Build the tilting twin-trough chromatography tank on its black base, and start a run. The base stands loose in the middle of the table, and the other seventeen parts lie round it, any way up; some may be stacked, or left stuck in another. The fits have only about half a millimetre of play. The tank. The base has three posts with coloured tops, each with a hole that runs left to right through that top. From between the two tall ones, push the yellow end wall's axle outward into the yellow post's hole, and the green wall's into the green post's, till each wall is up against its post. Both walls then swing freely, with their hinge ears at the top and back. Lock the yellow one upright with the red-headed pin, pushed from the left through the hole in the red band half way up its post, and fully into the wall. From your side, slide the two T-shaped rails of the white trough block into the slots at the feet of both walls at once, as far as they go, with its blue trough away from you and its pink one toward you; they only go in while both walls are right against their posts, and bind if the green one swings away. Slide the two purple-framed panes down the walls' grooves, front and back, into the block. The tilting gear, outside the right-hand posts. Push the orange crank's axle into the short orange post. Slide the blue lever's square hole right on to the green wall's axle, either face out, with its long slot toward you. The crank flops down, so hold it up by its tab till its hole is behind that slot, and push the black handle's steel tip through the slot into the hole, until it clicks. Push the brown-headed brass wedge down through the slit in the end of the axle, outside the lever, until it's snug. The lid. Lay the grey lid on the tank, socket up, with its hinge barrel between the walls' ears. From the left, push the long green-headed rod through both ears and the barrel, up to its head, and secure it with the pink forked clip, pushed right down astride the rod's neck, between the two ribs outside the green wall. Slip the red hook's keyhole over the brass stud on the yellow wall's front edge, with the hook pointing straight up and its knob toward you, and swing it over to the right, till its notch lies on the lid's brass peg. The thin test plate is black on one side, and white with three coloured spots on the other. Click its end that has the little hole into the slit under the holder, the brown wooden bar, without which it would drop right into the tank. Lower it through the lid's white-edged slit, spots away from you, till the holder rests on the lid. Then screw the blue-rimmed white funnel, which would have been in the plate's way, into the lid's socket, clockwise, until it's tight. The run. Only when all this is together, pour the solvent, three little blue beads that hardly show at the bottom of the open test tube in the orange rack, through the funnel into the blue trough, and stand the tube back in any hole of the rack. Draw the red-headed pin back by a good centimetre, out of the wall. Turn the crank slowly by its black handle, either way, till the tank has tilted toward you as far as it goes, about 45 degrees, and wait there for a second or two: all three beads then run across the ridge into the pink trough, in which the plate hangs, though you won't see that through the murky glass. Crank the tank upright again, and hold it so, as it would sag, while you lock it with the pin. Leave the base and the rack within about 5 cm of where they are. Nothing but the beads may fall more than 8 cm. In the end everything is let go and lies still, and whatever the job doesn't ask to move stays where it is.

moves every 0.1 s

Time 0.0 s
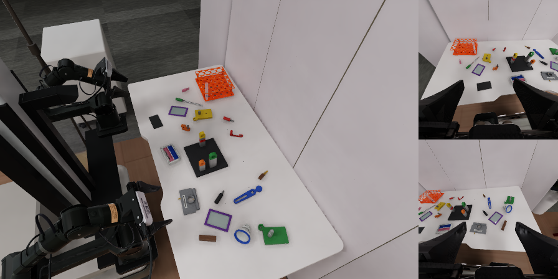C551 R471669327576552539540510409100 L416674461581554523528499404100

R524504510494500515500 L520491509496499511500
R547508521488501530500 L541483517492498521500
R562519530484501536500 L559485524491497525500
R566526533483501533500 L568492526492497524500
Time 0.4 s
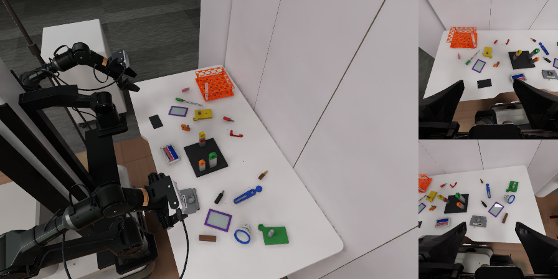C551 R482674333557576532536511407100 L425671465568571520530498405100

R559541534482501528500 L569508525493498522500
R554550533482500526500 L567519523494498522500
R545559531483500523500 L563530521495499520500
R539564529484499521500 L561537519495499519500
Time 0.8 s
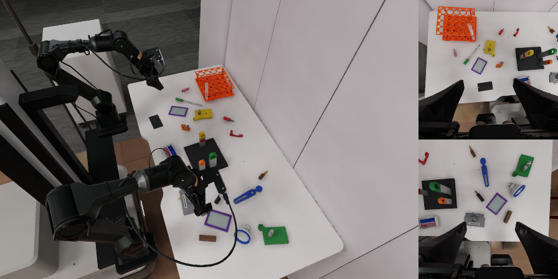C551 R501694345523597510534502406100 L450678473542590514533499406100

R525544519490499512500 L555545517496499517500
R514521510495500504500 L552551515496499517500
R507503504 L546556513496499516500
R506499502 L541560511497499515500
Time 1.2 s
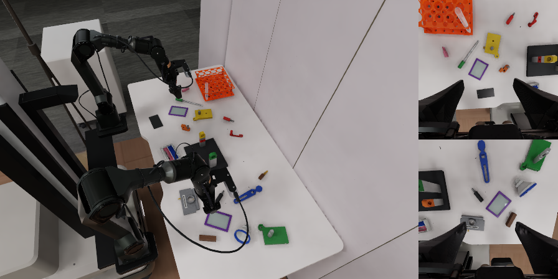C551 R504703348514599504534499406100 L466696479521597509534501406100

R505499502 L526541506498499510500
R505499502 L514520502499499504500
R504499502 L506503500
R503499501 L504499500
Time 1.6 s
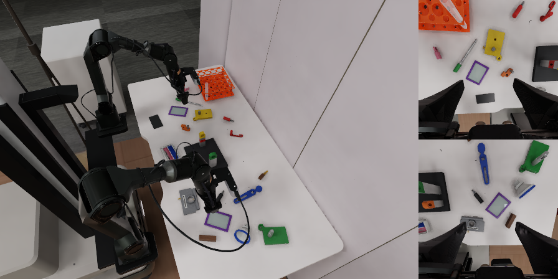C551 R505703348515599504534498406100 L470703480515599507534502406100

L503499500
L503500500
L502500499
hold
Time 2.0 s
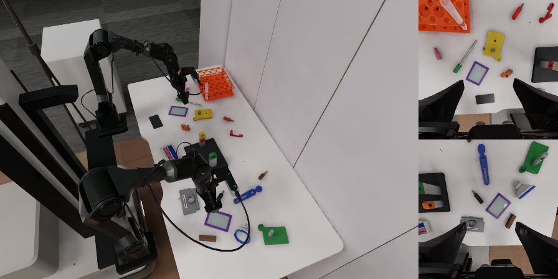C551 R506703348516599504534498406100 L471703480515599508535502406100

hold
hold
hold
L510516515507501494480
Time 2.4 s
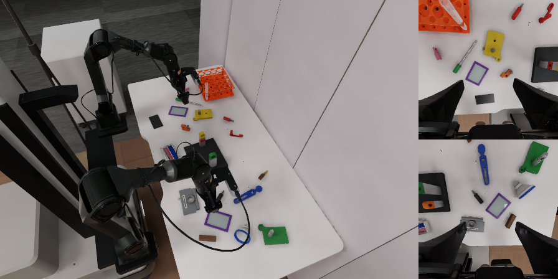C551 R506702348516599504534498406100 L471703480516598508535502406095

L521530530513501487480
L531545531516505477490
L535550525516510471500
L532544497507517466500
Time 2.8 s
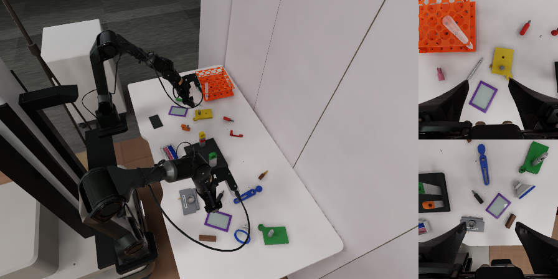C551 R506702348516599504534498406100 L480718488540589522529510405080

L529536472498522464500
L518520471495517475500
L509506483496509487500
L502499496499502495500
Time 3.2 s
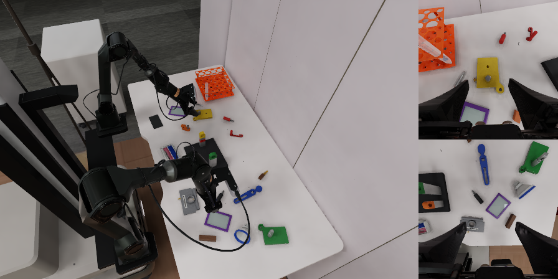C551 R506702348516599504534498406100 L486725481564576510514502401080

L498499501
L497501502
L496501502
L497501502
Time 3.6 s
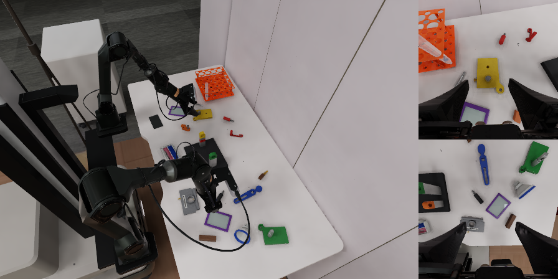C551 R506702348516599504534498406100 L486726481565576510514502401080

L498501501
hold
hold
hold
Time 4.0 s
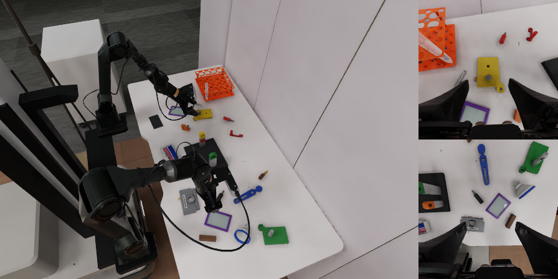C551 R506702348516599504534498406100 L486726481565576511514502401080

L507507501
L512513501
L514514501
L515511502
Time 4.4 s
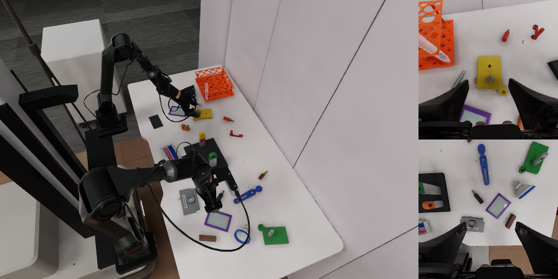C551 R506702348516599504534498406100 L488730482564576511515502401080

L514509500
L513508499
L512507499
L510505499
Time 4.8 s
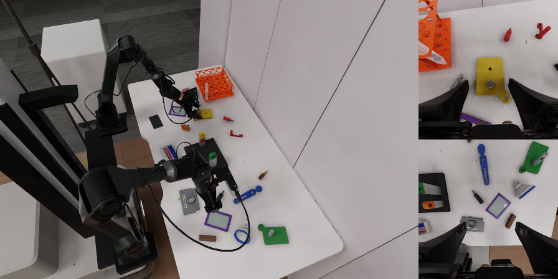C551 R506702348516599504534498406100 L490733482564576511515502401080

L510504499
L510504499
L511505499
L509504498
